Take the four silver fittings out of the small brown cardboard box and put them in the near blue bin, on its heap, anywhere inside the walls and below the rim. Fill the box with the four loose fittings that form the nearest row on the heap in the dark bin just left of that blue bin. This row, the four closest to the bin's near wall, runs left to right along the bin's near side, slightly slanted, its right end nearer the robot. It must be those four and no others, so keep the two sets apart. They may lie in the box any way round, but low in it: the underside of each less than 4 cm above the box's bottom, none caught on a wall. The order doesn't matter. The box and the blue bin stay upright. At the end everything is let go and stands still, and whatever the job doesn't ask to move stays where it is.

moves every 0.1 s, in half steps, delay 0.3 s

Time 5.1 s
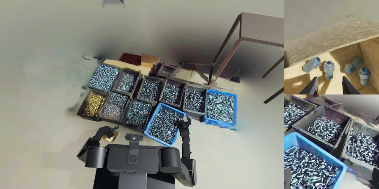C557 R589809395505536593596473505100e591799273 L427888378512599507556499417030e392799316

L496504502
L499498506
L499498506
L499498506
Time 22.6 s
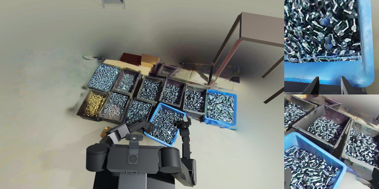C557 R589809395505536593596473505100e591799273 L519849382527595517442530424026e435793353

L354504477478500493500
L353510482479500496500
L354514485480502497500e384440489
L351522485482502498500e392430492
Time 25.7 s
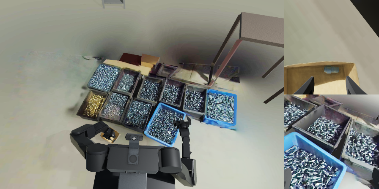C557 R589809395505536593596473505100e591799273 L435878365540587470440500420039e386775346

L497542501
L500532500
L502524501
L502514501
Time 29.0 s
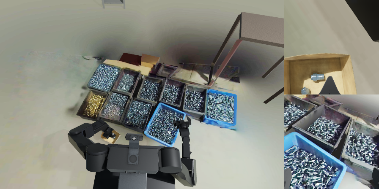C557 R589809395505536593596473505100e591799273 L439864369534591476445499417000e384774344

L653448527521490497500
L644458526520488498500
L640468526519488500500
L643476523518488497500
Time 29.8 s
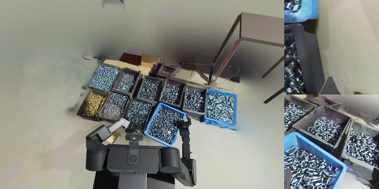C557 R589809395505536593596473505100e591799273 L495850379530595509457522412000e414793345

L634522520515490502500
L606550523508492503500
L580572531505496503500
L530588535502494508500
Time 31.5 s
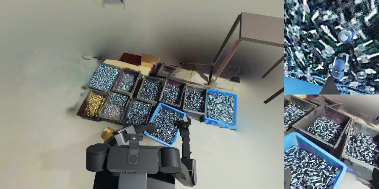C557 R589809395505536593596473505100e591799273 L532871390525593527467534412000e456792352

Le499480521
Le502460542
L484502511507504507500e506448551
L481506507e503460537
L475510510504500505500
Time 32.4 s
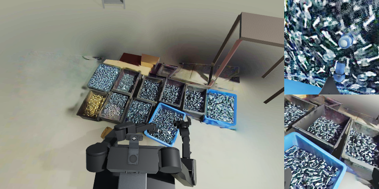C557 R589809395505536593596473505100e591799273 L533871391525593527465535413000e458785359

L499496506
hold
hold
hold
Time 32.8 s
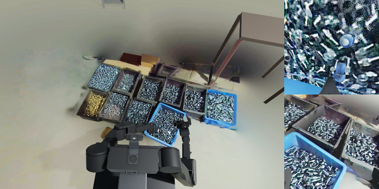C557 R589809395505536593596473505100e591799273 L533871391526593528466535413000e458784360

hold
hold
L499472494
L494444491
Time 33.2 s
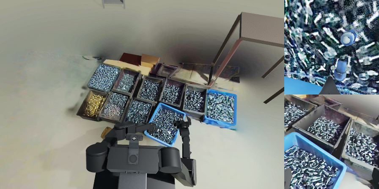C557 R589809395505536593596473505100e591799273 L533871390526593527466535413000e457784360

L481408486497496493500
L469382481494490491500
L440398479490478486500
L420424476487466483500
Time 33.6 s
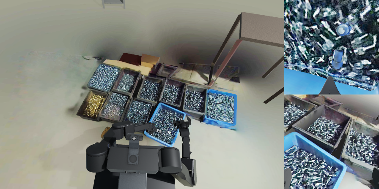C557 R589809395505536593596473505100e591799273 L527861388521594526469532410000e446784361

L396462471483460485532
L389486462480458487532
L390492469481456488523
L392492477484456488505
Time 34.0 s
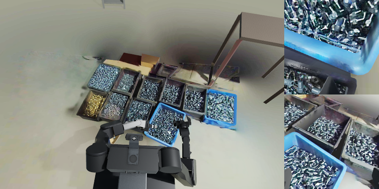C557 R589809395505536593596473505100e591799273 L507848384521595522496524403017e423787356

L385502476482456491500
L383510476483456494500
L383516479484454495500
L383518479484454495500
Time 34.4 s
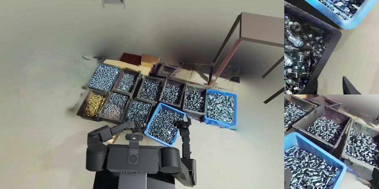C557 R589809395505536593596473505100e591799273 L487848380521596517525511404031e404790345

L383522476483454497500
L381524480485454498500
L381524480485454498500
L378526481486452500500
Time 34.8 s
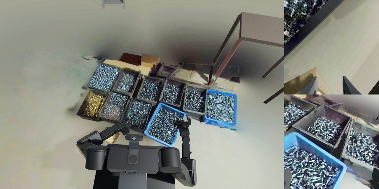C557 R589809395505536593596473505100e591799273 L462852376518598511556499417031e388788331

L396530489489460503500
L415536492489468503500
L454550502493482500500
L476562509496492502500
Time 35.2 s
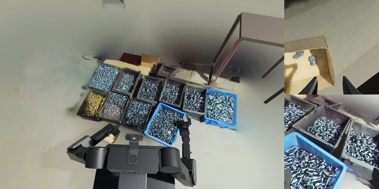C557 R589809395505536593596473505100e591799273 L439857372517598506580490440031e377785320

L489552510496496502500
L505538510
L510518511
L507510504
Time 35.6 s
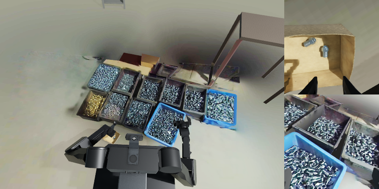C557 R589809395505536593596473505100e591799273 L432866373515599505584489446031e376785318

L506508499
L506508499
L506508499
L507508497
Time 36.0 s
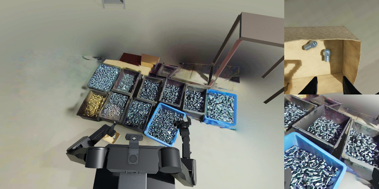C557 R589809395505536593596473505100e591799273 L433867374516599505584489446031e378786319

L508506498
L506504499
hold
hold
hold
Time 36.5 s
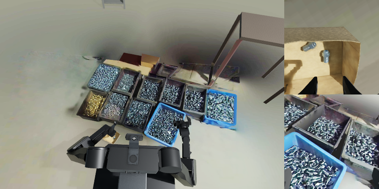C557 R589809395505536593596473505100e591799273 L434868374516599505584489446031e379786319

hold
L500524500
L500548500
L498576496
L494588499
L491576499
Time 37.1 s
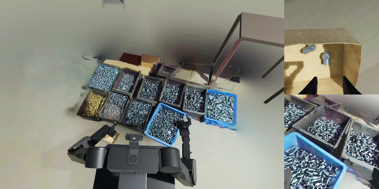C557 R589809395505536593596473505100e591799273 L434874374517598506583489445031e382789320

L488560500
L490540505
L491530506
L494514506
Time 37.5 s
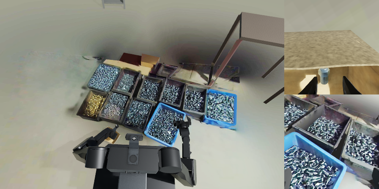C557 R589809395505536593596473505100e591799273 L435887374517598505583488446031e387793322

L495504504
L499498506
L499498506
L500498504
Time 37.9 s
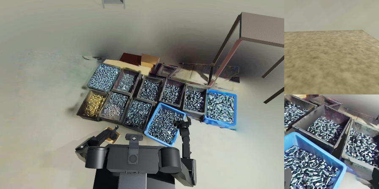C557 R589809395505536593596473505100e591799273 L434891374516599504584489446031e389794324

hold
hold
hold
L500500500502500501468
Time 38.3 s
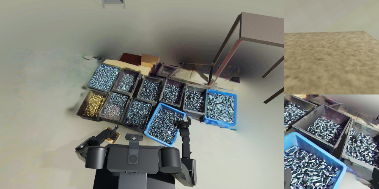C557 R589809395505536593596473505100e591799273 L434891374516599505584489446031e389794324

L500500500502500501468
L503500499500500500483
L501500498500500500485
L501500498501500498485
L501500498500500500485
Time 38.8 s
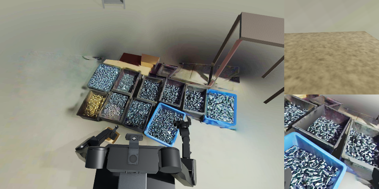C557 R589809395505536593596473505100e591799273 L433891374516599505584490446015e389794324

L498474496
L498446496498498499490
L506402501503502495490
L493376503506502499490
L533374516513518498490
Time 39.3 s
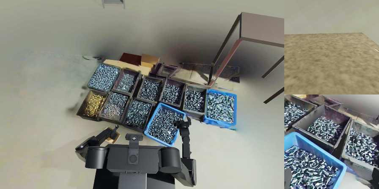C557 R589809395505536593596473505100e591799273 L436887374516599504583489446015e387792323

L578386523518532494490
L609412521520540494490
L624428521523546493490
L633442510518548494490
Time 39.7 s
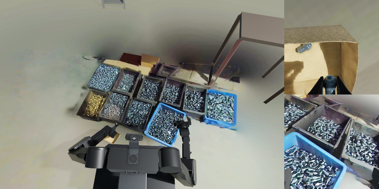C557 R589809395505536593596473505100e591799273 L439866374515599505578492438015e382788322

L626446510518546497490
L622448517520544498490
L619456513521546501490
L622468512521546501490
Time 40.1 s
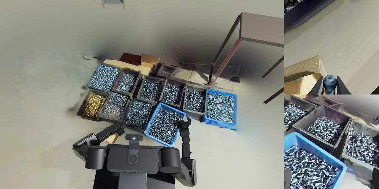C557 R589809395505536593596473505100e591799273 L463854377519597514554501416015e389789331

L622478512520544503490
L618492515520544505490
L613500516520544505490
L611508515519542507490
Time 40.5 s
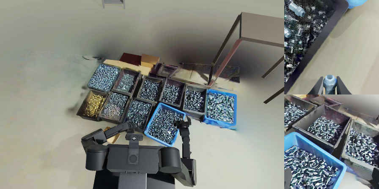C557 R589809395505536593596473505100e591799273 L490847380524594522518518403015e405790344

L610512517521540511490
L610524519521540511490
L607536517519538512490
L577572531514524511490
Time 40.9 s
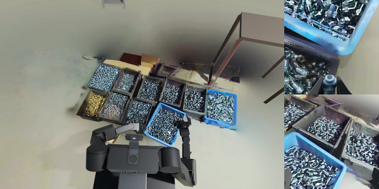C557 R589809395505536593596473505100e591799273 L511847382528592528489532406015e422789354

L556600542508512510490
L519608545502500513490
L503596544501494510490
L494566536500494507490
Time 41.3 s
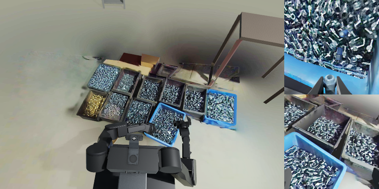C557 R589809395505536593596473505100e591799273 L534860386533589531467542415015e446786360

L488548523500494507490
L490526513
L492512505
L496504502
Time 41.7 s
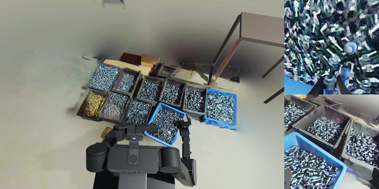C557 R589809395505536593596473505100e591799273 L535871391530590532468542415015e457785359

hold
hold
L500502500499500502514
L500502500499500502512
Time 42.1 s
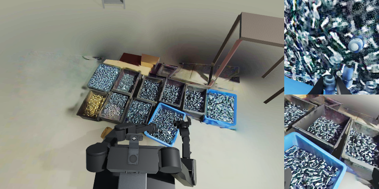C557 R589809395505536593596473505100e591799273 L535872392529590533468541415015e459785359

L500500500500500500510
hold
hold
L497502501
L492474495
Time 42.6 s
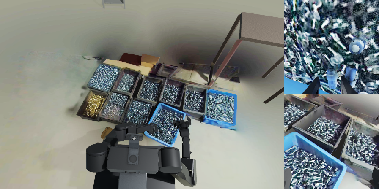C557 R589809395505536593596473505100e591799273 L535872392529590533469541415026e459785359

L486446489
L473406483497500493500
L454378490496496491500
L421388498497490486500
